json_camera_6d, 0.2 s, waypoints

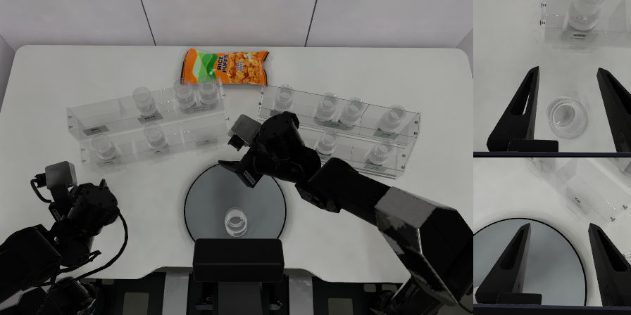R -10 -11 780, -70 -15 69, 51 -79 34, 53. L -292 58 781, -17 -46 87, 96 -28 4, 53. Camera 865, -1 -36 -93
{"right": {"position": [-0.010, -0.011, 0.780], "rotation": [-0.493, -0.597, -0.633, 0.511, -0.787, 0.344], "gripper": 0.053}, "left": {"position": [-0.292, 0.058, 0.781], "rotation": [-0.222, -0.842, -0.493, 0.960, -0.276, 0.039], "gripper": 0.053}}

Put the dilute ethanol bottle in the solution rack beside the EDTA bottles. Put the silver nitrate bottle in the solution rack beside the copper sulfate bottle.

{"right": {"position": [-0.005, 0.092, 0.756], "rotation": [-0.564, -0.558, -0.609, 0.377, -0.830, 0.412], "gripper": 0.053}, "left": {"position": [-0.282, 0.087, 0.765], "rotation": [-0.260, -0.860, -0.438, 0.940, -0.329, 0.086], "gripper": 0.053}}
